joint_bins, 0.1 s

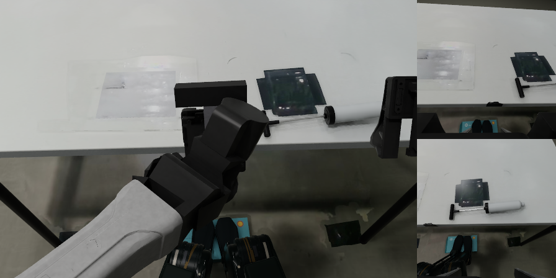R joints 0 79 91 -55 -1 0, 345 -246 221, 73 2 -69, 1 -100 -1, 73. L joints -40 95 79 -22 -31 -26, 393 16 133, 85 -3 -52, 0 -100 6, 40. Camera 65 33 639, 57 -1 -82, -1 -100 0

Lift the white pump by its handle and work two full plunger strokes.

128 128 128 128 128 128 253 124 137 133 132 124 125 136
